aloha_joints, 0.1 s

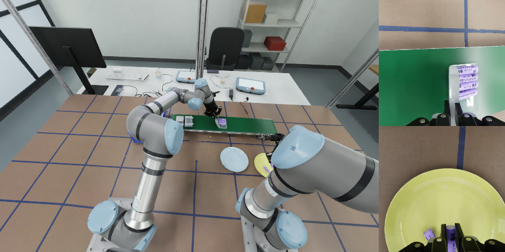R joints 55 -90 136 -138 -88 -40, 392 -475 58, 3 1 -100, 8 -100 -1, 14. L joints -110 -135 -63 -63 66 -21, 678 -130 134, -1 -42 -91, -2 -91 42, 9. Camera -115 29 936, 66 3 -75, 6 -100 2
[-1.917, -2.348, -1.106, -1.094, 1.153, -0.362, 0.10, 0.953, -1.566, 2.374, -2.417, -1.529, -0.701, 0.15]

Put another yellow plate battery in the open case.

[-1.917, -2.348, -1.106, -1.094, 1.153, -0.362, 0.01, 1.004, -1.525, 2.302, -2.380, -1.513, -0.502, 0.00]
